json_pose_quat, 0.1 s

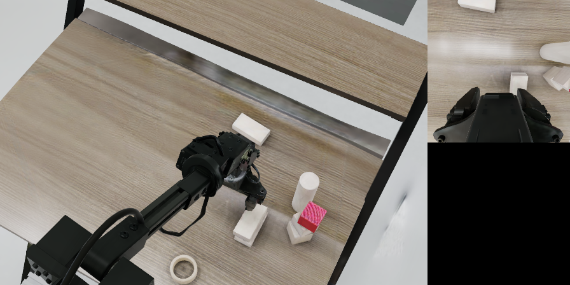R 314 -27 76, 8 -1 -100, 5 -100 1, 56. Camera 14 -162 841, 41 23 -88, 49 -87 0
{"arm": {"position": [0.314, -0.027, 0.076], "rotation": [0.006, 0.999, 0.023, 0.040], "gripper": 0.056}}

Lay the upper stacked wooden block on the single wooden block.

{"arm": {"position": [0.305, -0.062, 0.061], "rotation": [0.005, 1.000, 0.011, 0.011]}}
